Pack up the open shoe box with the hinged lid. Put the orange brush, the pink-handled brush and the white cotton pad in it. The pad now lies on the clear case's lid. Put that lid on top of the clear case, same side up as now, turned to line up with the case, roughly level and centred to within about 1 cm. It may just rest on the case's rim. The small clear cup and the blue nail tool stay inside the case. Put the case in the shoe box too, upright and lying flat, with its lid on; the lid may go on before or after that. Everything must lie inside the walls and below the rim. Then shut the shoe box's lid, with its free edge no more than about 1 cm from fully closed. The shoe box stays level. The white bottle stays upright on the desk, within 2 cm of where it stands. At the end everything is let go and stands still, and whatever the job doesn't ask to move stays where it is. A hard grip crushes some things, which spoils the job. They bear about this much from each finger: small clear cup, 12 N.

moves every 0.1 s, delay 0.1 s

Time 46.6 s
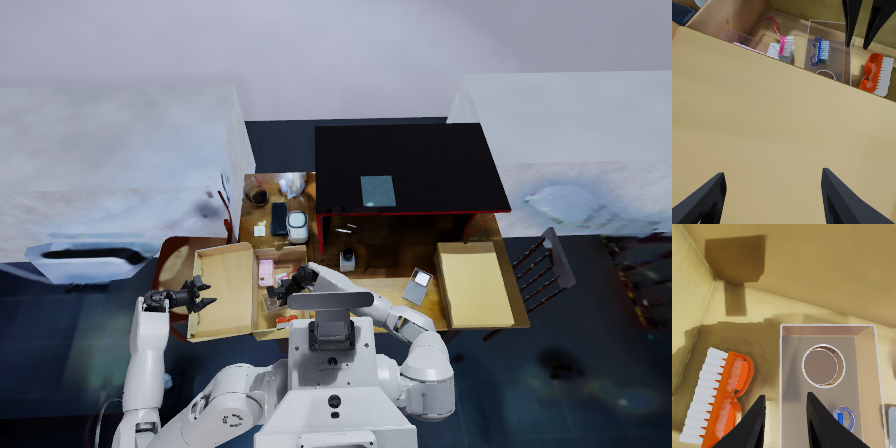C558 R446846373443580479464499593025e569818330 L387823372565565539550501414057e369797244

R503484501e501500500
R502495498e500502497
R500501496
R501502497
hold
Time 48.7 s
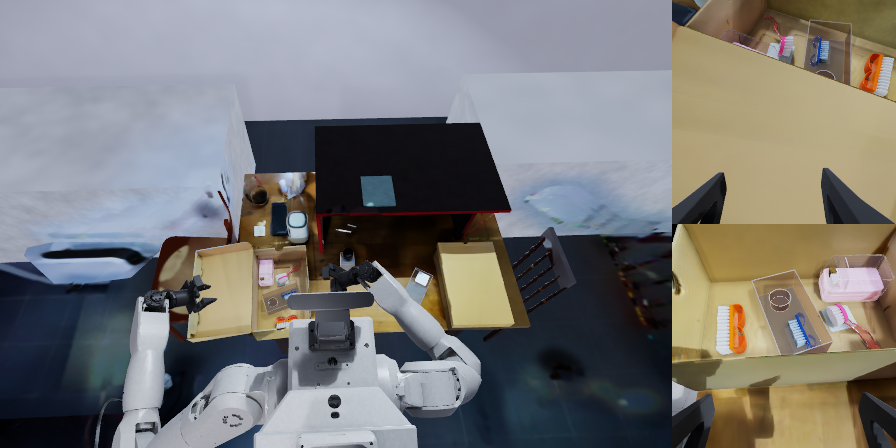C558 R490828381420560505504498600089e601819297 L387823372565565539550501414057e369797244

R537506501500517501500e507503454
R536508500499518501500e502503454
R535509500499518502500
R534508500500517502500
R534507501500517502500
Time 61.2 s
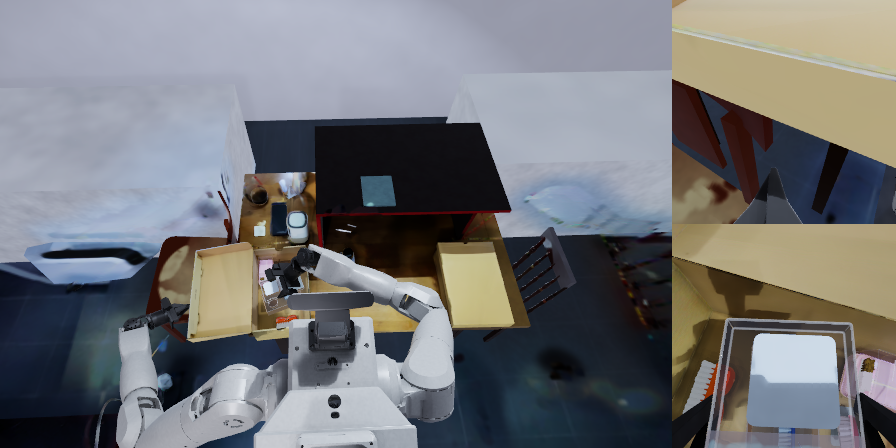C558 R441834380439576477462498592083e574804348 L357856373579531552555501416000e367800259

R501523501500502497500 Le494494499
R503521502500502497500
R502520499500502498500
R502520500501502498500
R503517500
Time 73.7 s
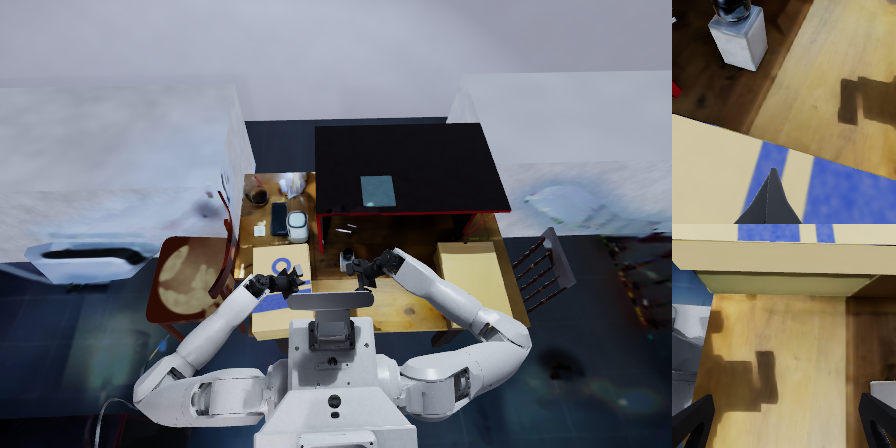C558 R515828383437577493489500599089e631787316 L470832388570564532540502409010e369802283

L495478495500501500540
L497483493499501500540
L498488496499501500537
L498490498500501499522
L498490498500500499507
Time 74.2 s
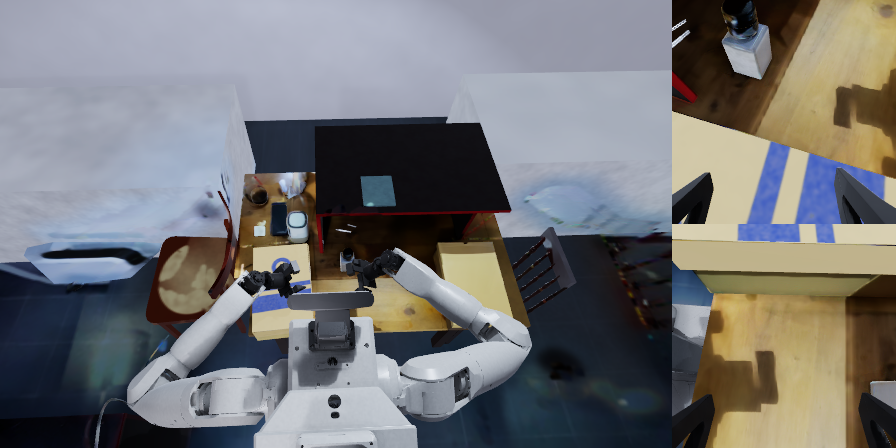C558 R515828383437577493489500599089e631787316 L468825387570565532540502408079e366799282

L498490497
L499491497e493492503
L499492497e492490504
L497491498
L498491500
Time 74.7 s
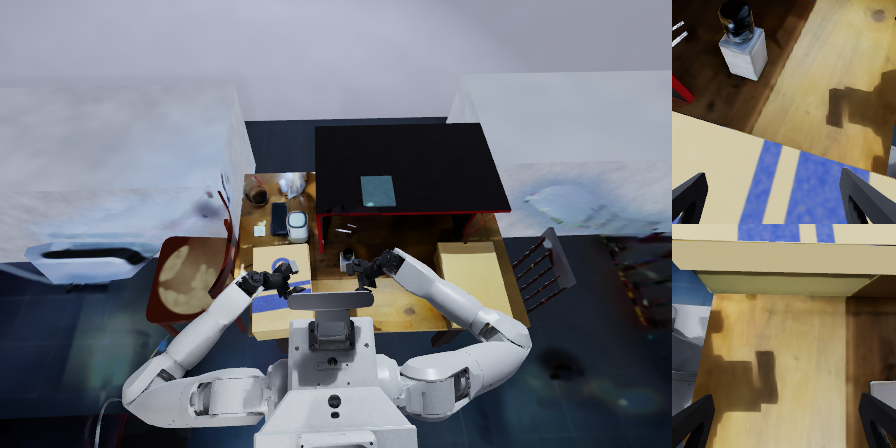C558 R515828383437577493489500599089e631787316 L468822385570564531540500408079e364797282

L499494500
L500497500
L501498499
hold
hold
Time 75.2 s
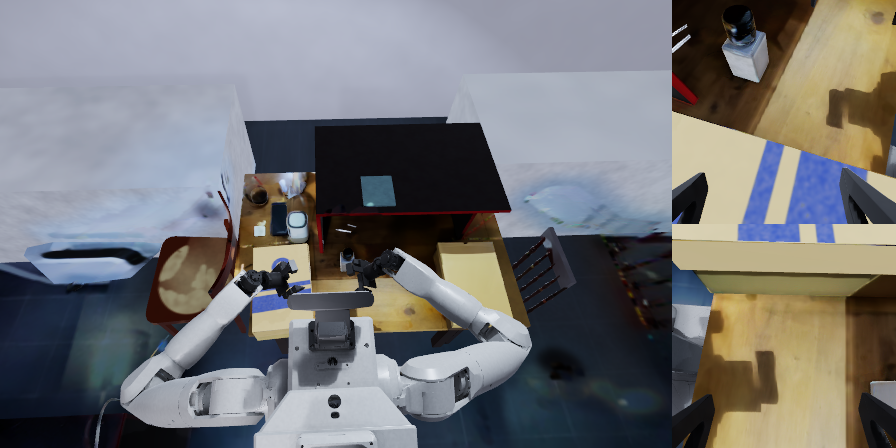C558 R515828383437577493489500599089e631787316 L468821385570564531540501408079e363796282

hold
hold
hold
hold
hold
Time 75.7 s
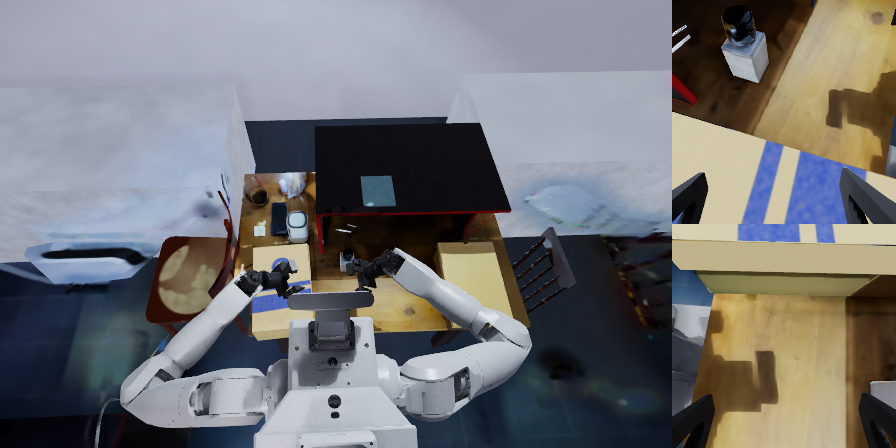C558 R515828383437577493489500599089e631787316 L468821385570564531540501408079e363796282

hold
hold
hold
hold
hold
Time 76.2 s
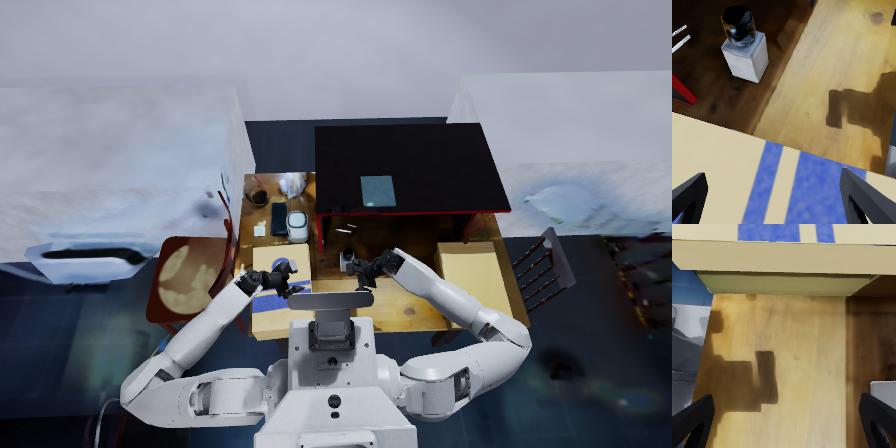C558 R515828383437577493489500599089e631787316 L468821385570564531540501408079e363796282

done
